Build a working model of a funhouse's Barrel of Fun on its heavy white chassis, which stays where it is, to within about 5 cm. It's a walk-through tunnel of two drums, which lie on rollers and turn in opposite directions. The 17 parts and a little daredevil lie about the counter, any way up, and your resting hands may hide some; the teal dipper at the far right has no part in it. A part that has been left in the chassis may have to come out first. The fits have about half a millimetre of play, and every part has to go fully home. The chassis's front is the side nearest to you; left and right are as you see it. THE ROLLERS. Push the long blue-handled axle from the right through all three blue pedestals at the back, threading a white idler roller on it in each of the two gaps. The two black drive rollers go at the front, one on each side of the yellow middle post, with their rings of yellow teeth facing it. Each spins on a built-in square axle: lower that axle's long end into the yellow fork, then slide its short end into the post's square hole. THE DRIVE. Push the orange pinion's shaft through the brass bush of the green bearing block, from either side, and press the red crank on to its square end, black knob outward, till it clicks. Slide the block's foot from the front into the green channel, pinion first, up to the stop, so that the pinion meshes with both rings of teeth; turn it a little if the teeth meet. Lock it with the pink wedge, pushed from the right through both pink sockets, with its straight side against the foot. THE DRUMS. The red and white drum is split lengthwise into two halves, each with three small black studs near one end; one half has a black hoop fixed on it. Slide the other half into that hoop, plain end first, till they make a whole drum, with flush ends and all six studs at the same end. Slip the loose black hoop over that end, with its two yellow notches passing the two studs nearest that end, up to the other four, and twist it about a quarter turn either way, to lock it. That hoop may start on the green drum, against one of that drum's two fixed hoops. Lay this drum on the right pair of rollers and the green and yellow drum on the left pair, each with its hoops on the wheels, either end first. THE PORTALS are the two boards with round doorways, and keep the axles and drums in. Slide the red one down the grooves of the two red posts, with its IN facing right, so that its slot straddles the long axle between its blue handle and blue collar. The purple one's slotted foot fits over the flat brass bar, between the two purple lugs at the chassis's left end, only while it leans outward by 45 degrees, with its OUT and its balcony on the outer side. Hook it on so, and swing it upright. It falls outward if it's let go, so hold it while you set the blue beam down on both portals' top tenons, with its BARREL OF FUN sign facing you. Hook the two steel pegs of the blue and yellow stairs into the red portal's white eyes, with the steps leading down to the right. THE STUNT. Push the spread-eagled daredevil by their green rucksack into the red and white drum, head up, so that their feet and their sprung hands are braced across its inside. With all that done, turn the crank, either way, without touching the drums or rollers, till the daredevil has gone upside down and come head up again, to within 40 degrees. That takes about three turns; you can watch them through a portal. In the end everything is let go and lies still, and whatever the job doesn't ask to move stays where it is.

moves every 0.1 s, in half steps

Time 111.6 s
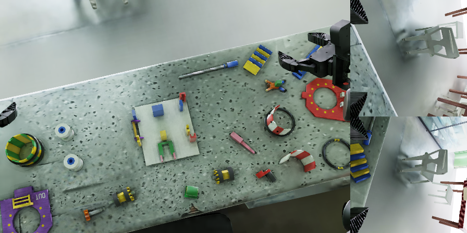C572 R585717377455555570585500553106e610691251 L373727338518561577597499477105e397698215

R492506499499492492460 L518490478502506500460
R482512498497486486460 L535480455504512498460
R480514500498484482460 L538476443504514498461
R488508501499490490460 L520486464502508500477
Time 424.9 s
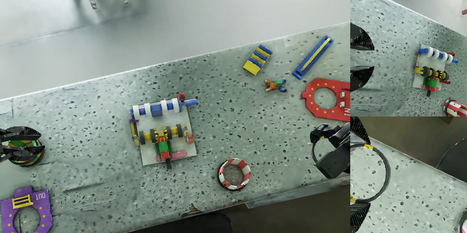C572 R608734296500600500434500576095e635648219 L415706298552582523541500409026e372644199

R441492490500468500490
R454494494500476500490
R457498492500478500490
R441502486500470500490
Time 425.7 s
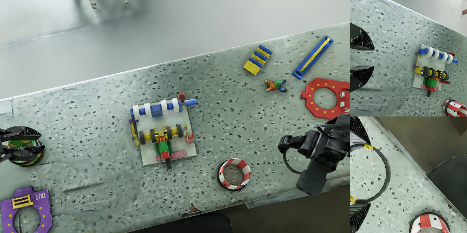C572 R587733292500600501412500547095e635646228 L415706298552582523541500409026e372644199

R455502490500478500490
R439502486500470500490
R453502487498476500490
R455504486498476500490
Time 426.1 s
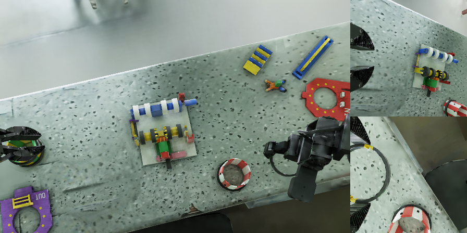C572 R578732290500600501405500531095e634646233 L415706298552582523541500409026e372644199

R441504484498470500490
R453502485498478502490
R455504488500476500490
R441506484500468500490
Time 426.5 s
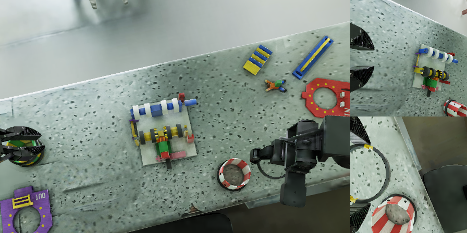C572 R567733288500600501401500513095e632646241 L415706298552582523541500409026e372644199

R453504485498478502490
R459508488498478500490
R445512485498468500490
R459508486498478500490
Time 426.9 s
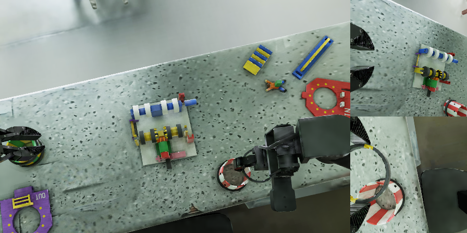C572 R557734286499600501400499494095e628646251 L415706298552582523541500409026e372644199

R467510489500480500490
R463514488500478500490
R459514484498476500490
R477508490498486500490
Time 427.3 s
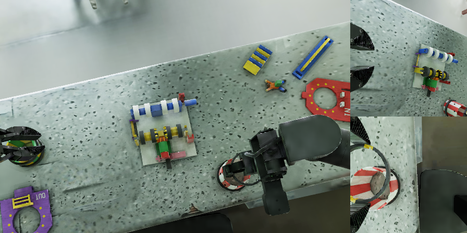C572 R551736284499600501402500480095e625647258 L415706298552582523541500409026e372644199

R483508492498490500490e488514517
R482508494498490500490e488516519
R478508494500488500490
R484508496500490500490
